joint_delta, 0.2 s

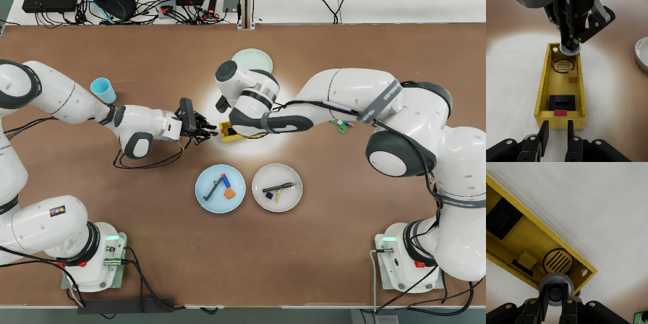R joints 48 44 6 -84 -18 115 7, 438 -29 70, 6 -27 -96, 83 -53 20, 19. L joints 21 54 -40 -141 45 207 33, 418 140 51, 16 -77 -62, -98 -20 -1, 26. Camera -91 17 1055, 35 1 -94, 0 -100 -1

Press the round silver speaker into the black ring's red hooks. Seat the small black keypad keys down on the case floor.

R500500500500500500500481 L500500500500500500500540
